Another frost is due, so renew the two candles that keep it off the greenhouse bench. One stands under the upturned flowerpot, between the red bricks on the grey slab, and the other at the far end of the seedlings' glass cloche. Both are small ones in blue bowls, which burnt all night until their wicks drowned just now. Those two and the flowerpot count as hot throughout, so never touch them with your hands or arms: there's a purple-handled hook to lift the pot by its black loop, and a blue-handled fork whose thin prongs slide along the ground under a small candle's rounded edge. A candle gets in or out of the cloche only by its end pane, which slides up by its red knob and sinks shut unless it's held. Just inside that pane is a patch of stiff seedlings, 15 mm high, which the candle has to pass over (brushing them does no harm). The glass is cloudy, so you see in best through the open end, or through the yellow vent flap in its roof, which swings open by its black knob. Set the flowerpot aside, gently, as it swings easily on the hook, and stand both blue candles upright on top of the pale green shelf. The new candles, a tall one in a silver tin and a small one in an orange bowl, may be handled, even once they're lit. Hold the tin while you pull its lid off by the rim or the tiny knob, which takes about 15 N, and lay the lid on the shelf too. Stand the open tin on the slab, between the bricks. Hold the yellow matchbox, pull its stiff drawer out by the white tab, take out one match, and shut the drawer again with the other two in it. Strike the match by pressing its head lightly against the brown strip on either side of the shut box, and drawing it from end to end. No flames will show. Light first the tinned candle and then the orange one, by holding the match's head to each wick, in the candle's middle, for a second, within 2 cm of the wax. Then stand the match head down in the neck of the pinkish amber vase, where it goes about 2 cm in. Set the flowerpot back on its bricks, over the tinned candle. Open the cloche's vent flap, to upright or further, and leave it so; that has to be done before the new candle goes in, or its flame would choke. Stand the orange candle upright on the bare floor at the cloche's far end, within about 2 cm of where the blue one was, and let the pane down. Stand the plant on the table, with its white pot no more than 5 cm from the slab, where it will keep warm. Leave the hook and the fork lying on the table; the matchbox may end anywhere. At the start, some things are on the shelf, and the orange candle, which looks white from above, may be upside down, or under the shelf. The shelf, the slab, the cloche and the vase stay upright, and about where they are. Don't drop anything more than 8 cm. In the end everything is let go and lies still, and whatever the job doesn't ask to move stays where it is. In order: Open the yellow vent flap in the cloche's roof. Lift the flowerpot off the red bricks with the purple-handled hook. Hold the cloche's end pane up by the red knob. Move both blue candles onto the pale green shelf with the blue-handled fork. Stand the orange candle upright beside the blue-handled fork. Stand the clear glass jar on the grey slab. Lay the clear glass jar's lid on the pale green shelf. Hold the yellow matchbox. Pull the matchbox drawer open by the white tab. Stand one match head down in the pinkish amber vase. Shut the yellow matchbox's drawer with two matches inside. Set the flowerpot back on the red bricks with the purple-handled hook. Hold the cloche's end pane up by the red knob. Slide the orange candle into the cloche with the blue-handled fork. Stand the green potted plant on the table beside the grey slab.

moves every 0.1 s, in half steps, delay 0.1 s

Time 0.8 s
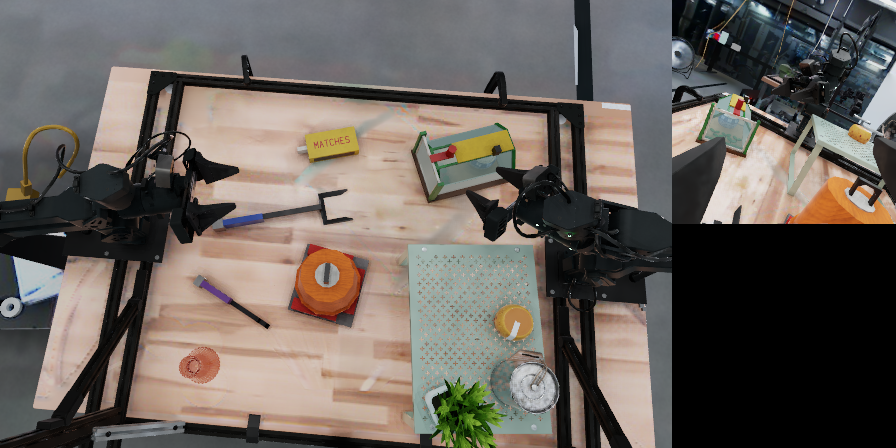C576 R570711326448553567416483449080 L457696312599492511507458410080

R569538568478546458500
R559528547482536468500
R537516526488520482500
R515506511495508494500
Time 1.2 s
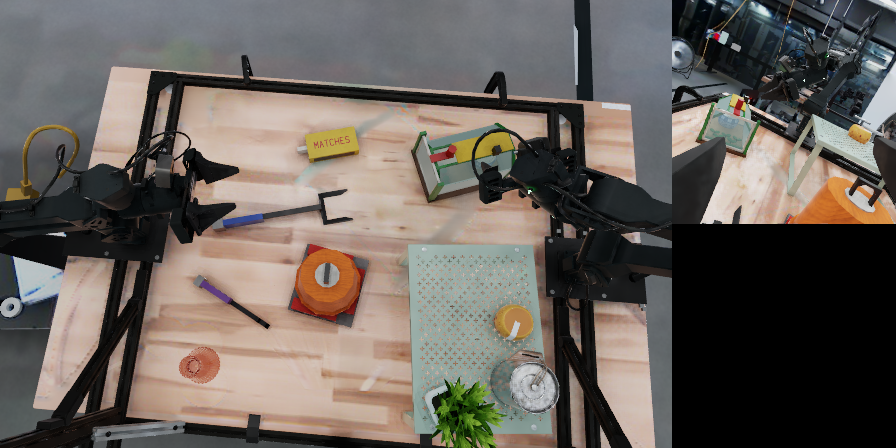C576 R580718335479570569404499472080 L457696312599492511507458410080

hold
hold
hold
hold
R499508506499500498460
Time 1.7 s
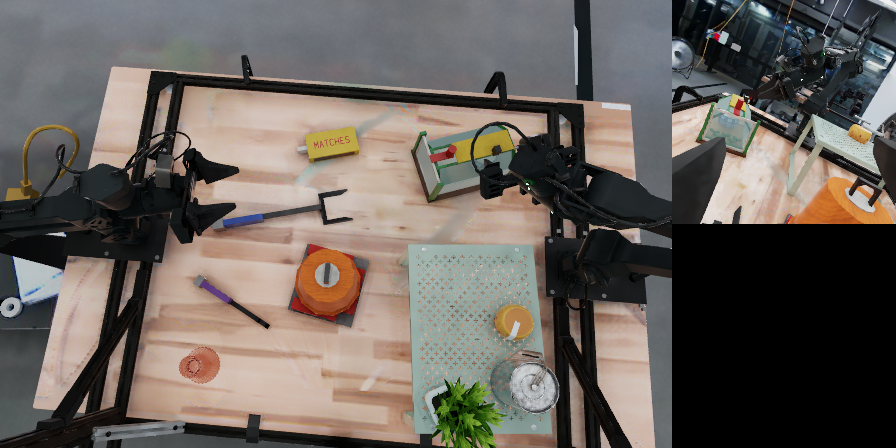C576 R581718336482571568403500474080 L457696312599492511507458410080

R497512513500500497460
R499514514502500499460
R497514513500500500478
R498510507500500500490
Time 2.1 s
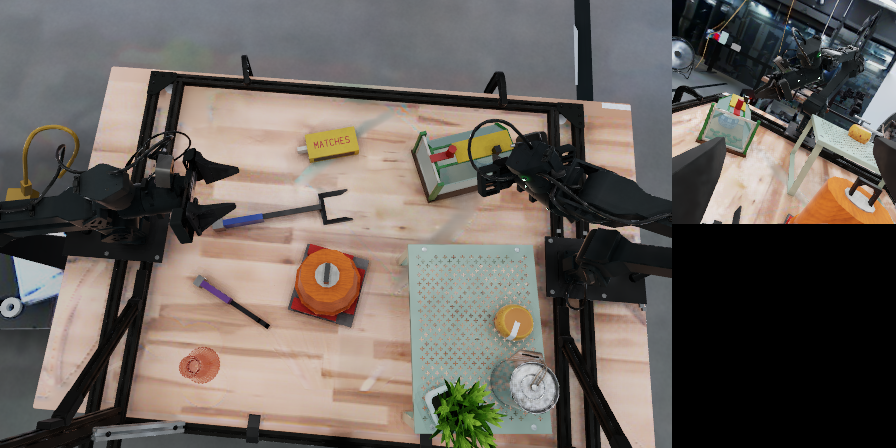C576 R581721339482571568403501474028 L457696312599492511507458410080

R498506507
R499508508
R499510508
R498510507
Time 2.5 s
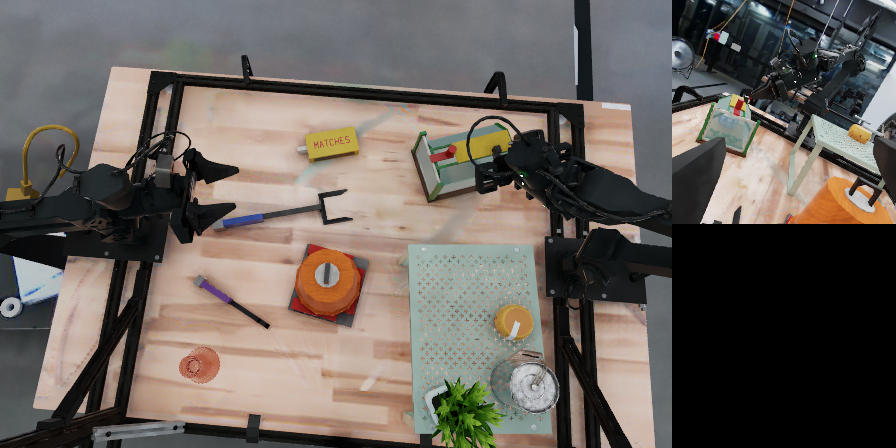C576 R581722340482571568403501474027 L457696312599492511507458410080

R498508507
R498508507
R499506506
R499506506
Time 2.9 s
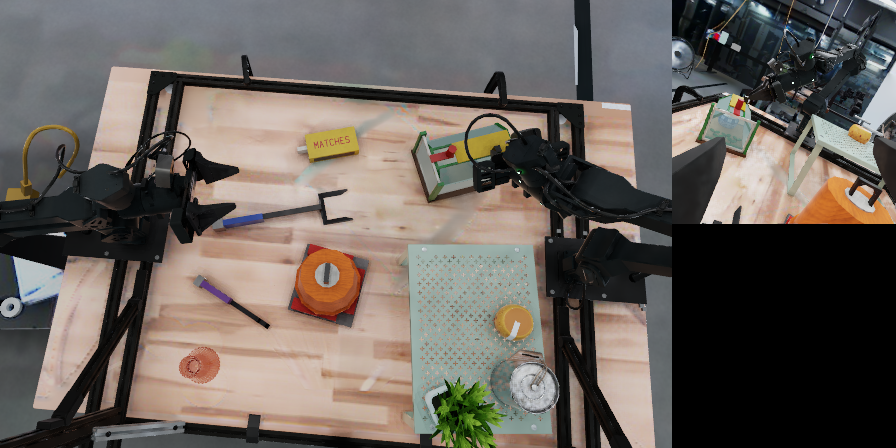C576 R580723341482571568403501474027 L457696312599492511507458410080

R499506506
R499510506
R499508506
R497506505
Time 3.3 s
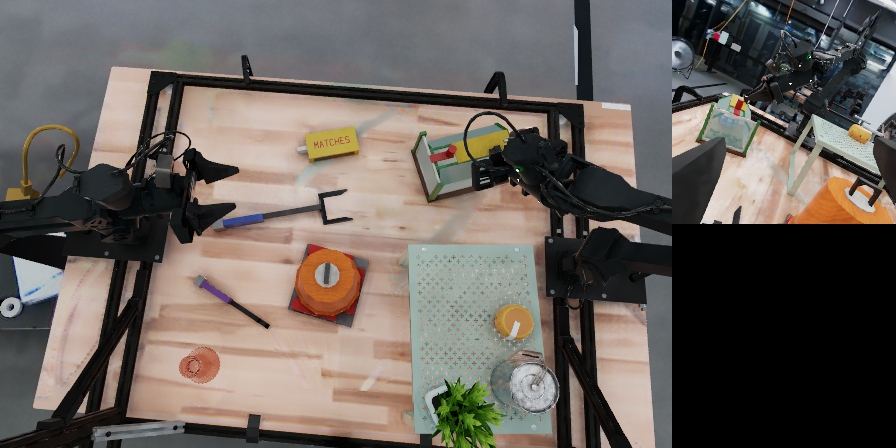C576 R580725343482571568403501474027 L457696312599492511507458410080

R498506507
R499508506
R499508506
R500504503
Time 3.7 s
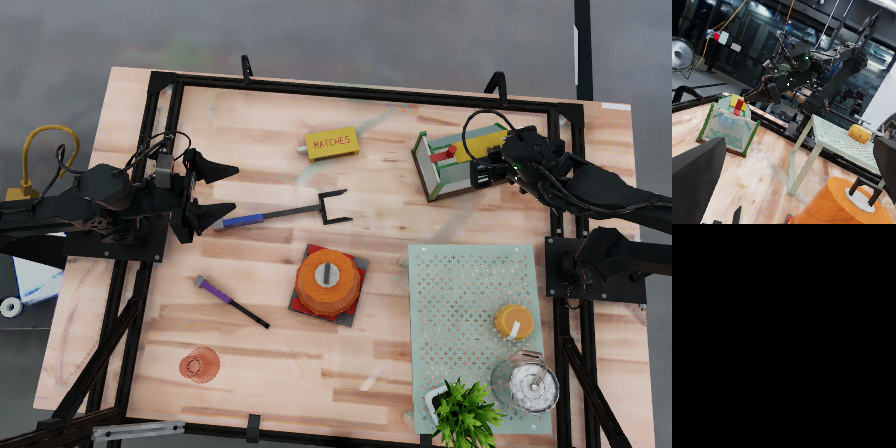C576 R580726344482571568403501474027 L457696312599492511507458410080

hold
hold
hold
R502502499500500500495
R502502499500500500495
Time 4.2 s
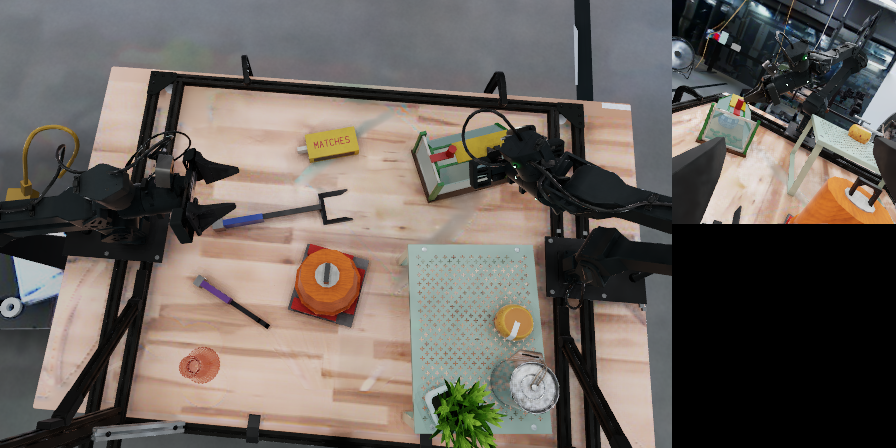C576 R580726344482571568403501474025 L457696312599492511507458410080

R499500498500500500495
R498498501500500500495
R498498501500500500495
R500500500500500500495
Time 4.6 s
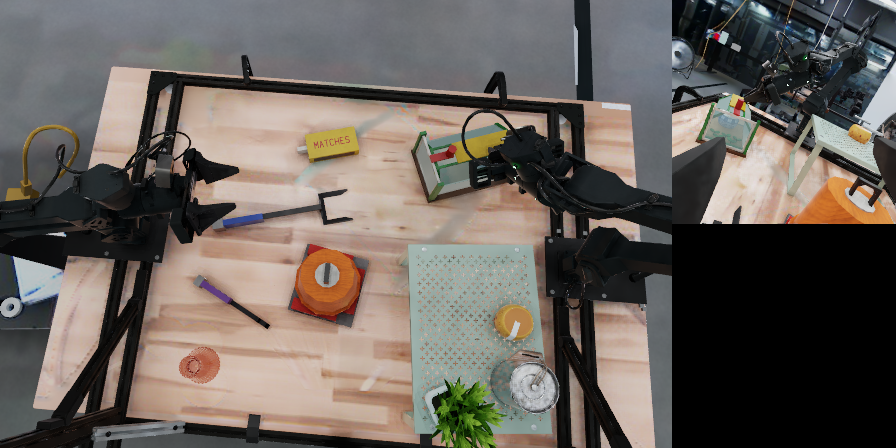C576 R580726344482571568403501474018 L457696312599492511507458410080

R500502500500500500495
R500500500500500500495
R500500500500500500495
R500500500500500500495
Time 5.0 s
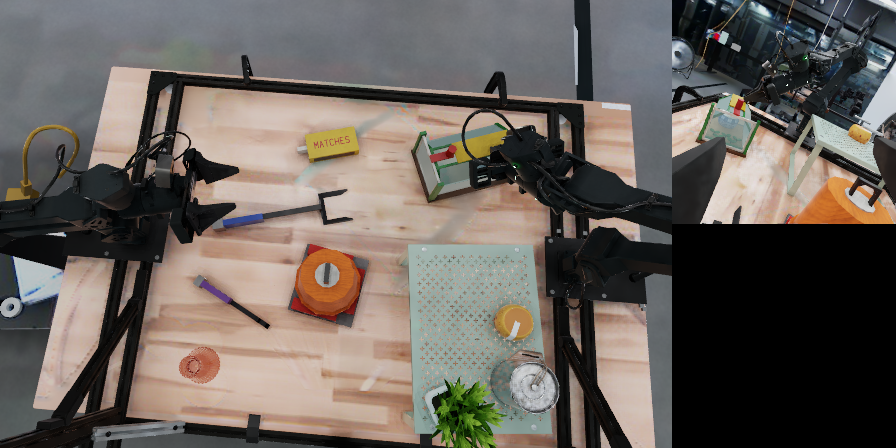C576 R580726344482571568403501474012 L457696312599492511507458410080

R500500500500500500495
R500500500500500500495
R500500500500500500495
R500492503492500499508
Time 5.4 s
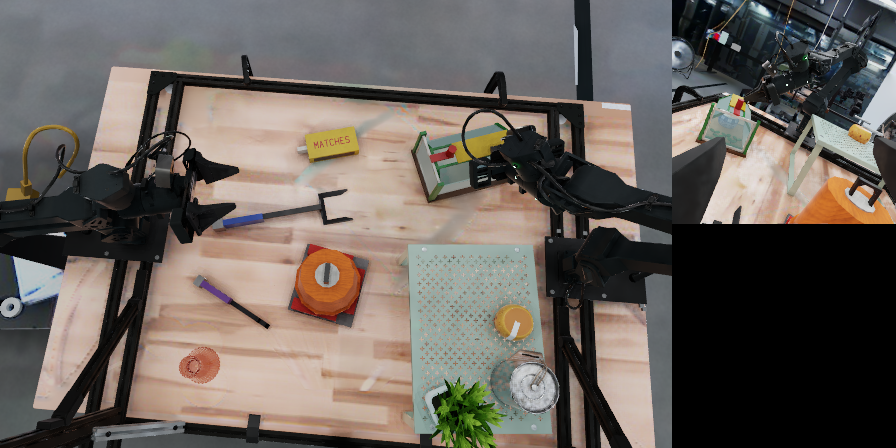C576 R580726344482571568403501474012 L457696312599492511507458410080

R499482506485500497500
R497474513479500494500
R496474517478500492500
R496482514483500496500
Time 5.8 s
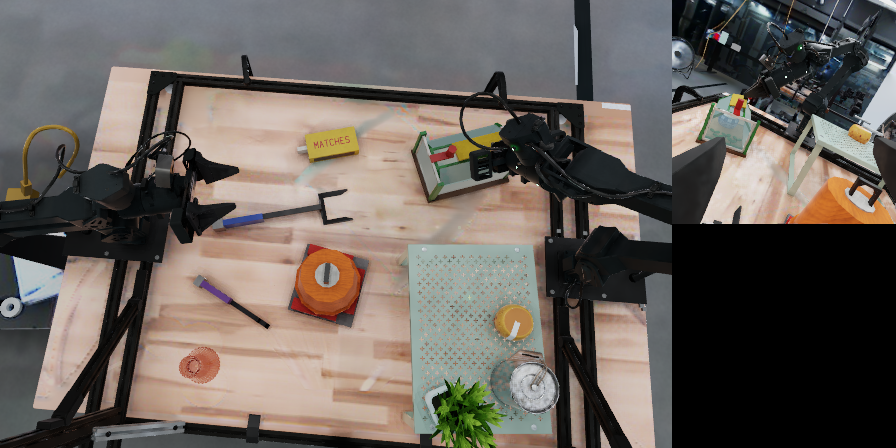C576 R579723345485579559403501474012 L457696312599492511507458410080

R496484514482500497500
R494484518478498495500
R496486517482498494500
R495490519482500494500
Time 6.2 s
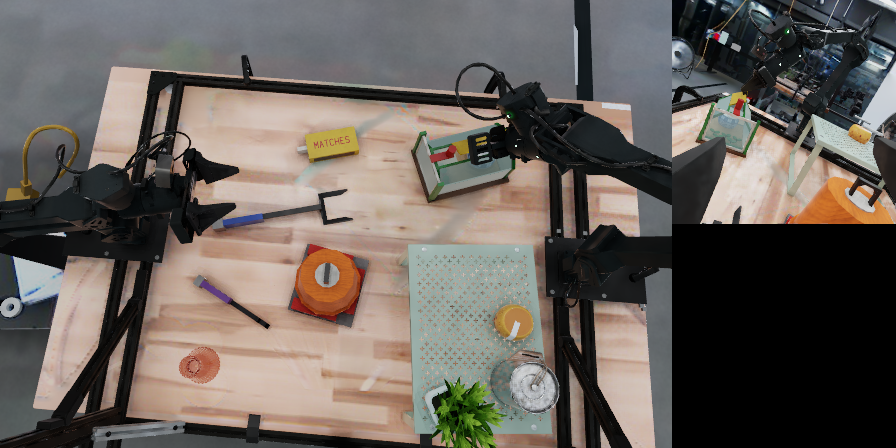C576 R579720348488587547403500474012 L457696312599492511507458410080

R492490522479500494500
R495492519483500496500
R494496518485500497500
R494498521482500497500
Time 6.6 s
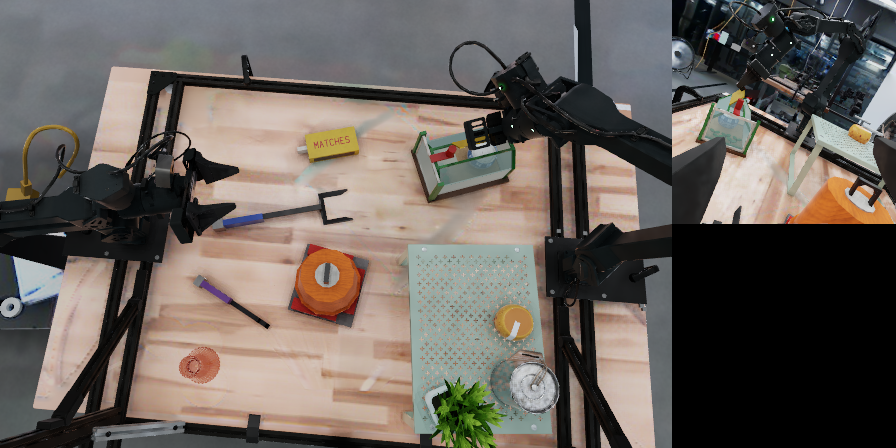C576 R578719353492593535403501474012 L457696312599492511507458410080

R494498521481498495500
R496498511489498496500
R496500511490500498500
R495504512490500498500
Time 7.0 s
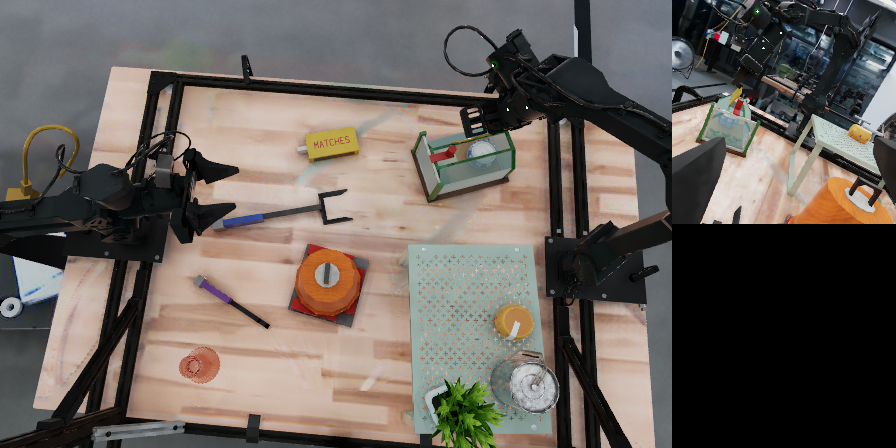C576 R577719356495597525403501474012 L457696312599492511507458410080

R494504515487500497500
R497504513487500497500
R498504510490500498500
R496504508493498498500
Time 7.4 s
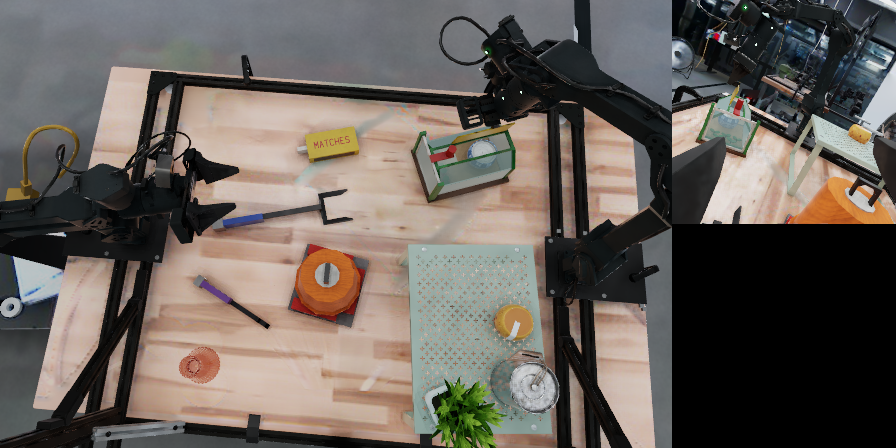C576 R576720358496598518403501474012 L457696312599492511507458410080

R498506507492498496500
R498506507490500498500
R497506505490500498500
R497506505492500499500
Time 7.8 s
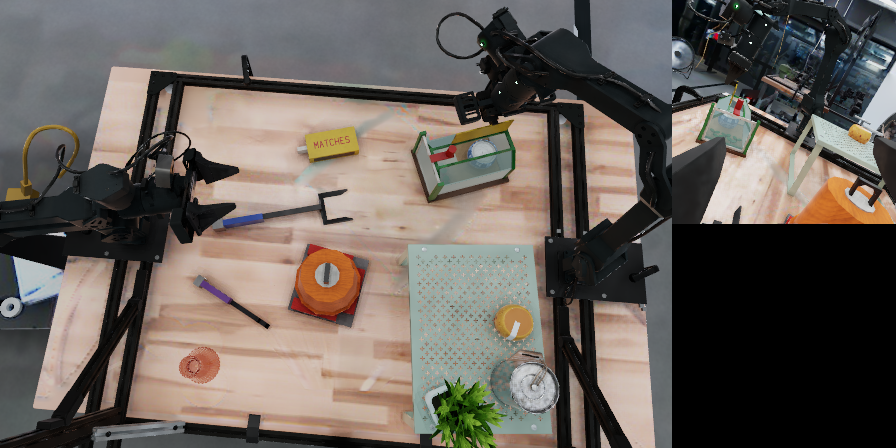C576 R576721360498599513403501474012 L457696312599492511507458410080

R498506507492500499500
R498506507490500498500
R498504504
R498504501496500498500
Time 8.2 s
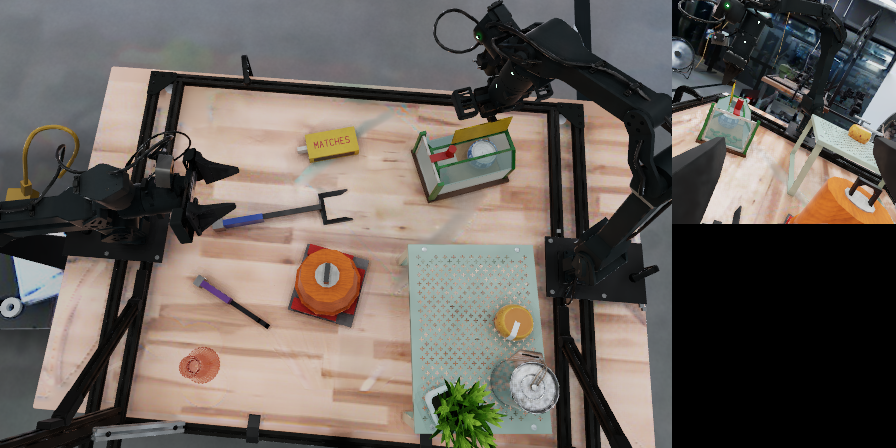C576 R575722361499600506403501474012 L457696312599492511507458410080

R498506504493500498500
R498506504493498498500
R498508504493498498500
R498508504493500498500
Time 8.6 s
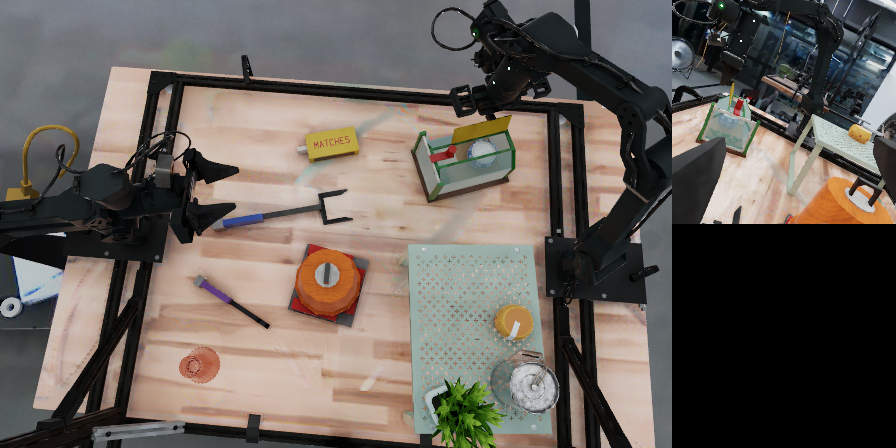C576 R575723362500600503403501474012 L457696312599492511507458410080

R498504501
hold
hold
hold
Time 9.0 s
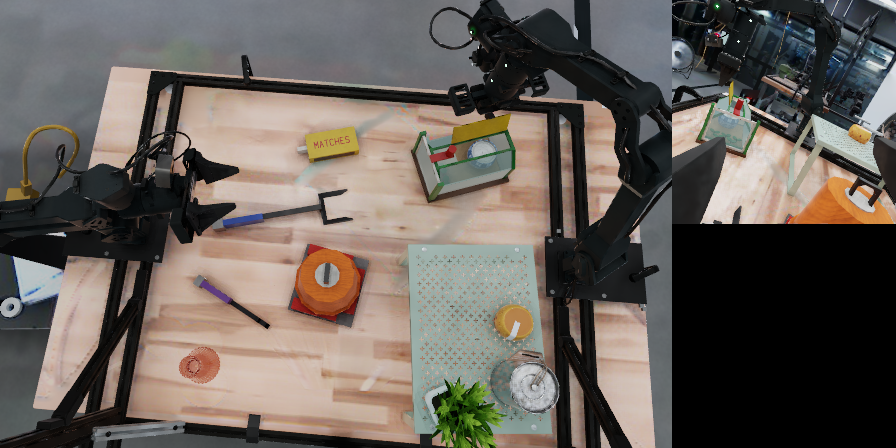C576 R575724362501600501403501474012 L457696312599492511507458410080

R500500500498500501522
R500500500500500500522
R500500500500500500515
hold
